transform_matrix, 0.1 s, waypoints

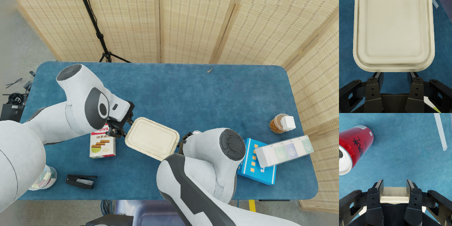R 353 -15 152, 11 32 -94, -95 33 0, 41. L 426 188 153, -11 -29 -95, -95 32 1, 41. Camera 209 17 840, 40 1 -92, 9 -100 2
right matrix: -0.307 -0.945 0.114 0.353 -0.888 0.327 0.323 -0.015 -0.342 -0.002 -0.940 0.152; gripper: 0.041
left matrix: -0.301 -0.947 -0.111 0.426 -0.901 0.321 -0.292 0.188 0.312 0.012 -0.950 0.153; gripper: 0.041

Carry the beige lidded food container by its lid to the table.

right matrix: -0.308 -0.945 0.110 0.345 -0.887 0.327 0.326 0.006 -0.344 0.003 -0.939 0.116
left matrix: -0.305 -0.946 -0.114 0.406 -0.888 0.325 -0.326 0.181 0.345 0.002 -0.939 0.116; gripper: 0.042
